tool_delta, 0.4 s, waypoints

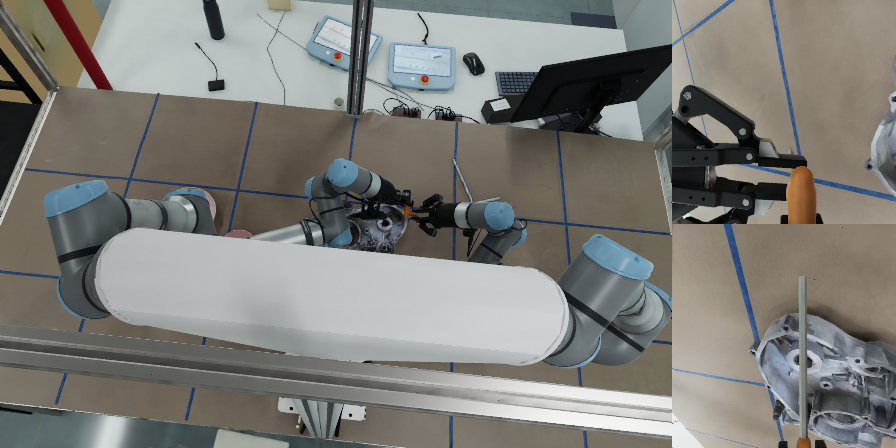R 282 1450 709, -64 69 33, -20 27 -94, 22. L 255 1422 736, 71 70 4, -69 68 26, 18. Camera 1645, 2 91 42, 100 -2 0

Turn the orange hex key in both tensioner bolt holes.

R499501499500500500518 L500500500500500500483
